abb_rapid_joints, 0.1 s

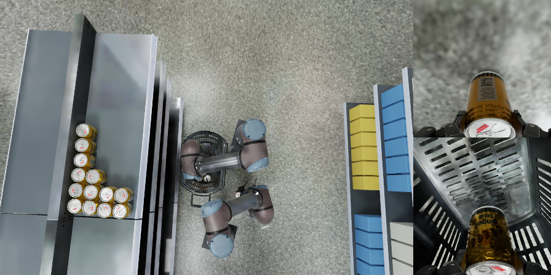R joints 114 35 71 -172 -122 131, 228 -204 -986, -10 -63 -77, 99 -16 1, 65. L joints 302 45 47 -151 -92 178, -137 58 -1091, 42 29 -86, -57 82 0, 65. Camera 155 28 1300, 5 -15 -99, -96 -29 0
T_ROB_R: MoveAbsJ [114.0,34.7,70.9,-171.9,-122.4,131.0], vmax, fine, tool0;
T_ROB_R: g_MoveTo 64.7;
T_ROB_L: MoveAbsJ [301.8,44.8,46.7,-150.9,-91.7,178.1], vmax, fine, tool0;
T_ROB_L: g_MoveTo 65.0;

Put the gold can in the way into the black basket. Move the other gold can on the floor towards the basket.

T_ROB_R: MoveAbsJ [113.9,44.4,54.9,-165.2,-122.4,131.1], vmax, fine, tool0;
T_ROB_R: g_MoveTo 24.8;
T_ROB_L: MoveAbsJ [301.8,44.9,46.8,-150.9,-91.7,178.0], vmax, fine, tool0;
T_ROB_L: g_MoveTo 24.8;
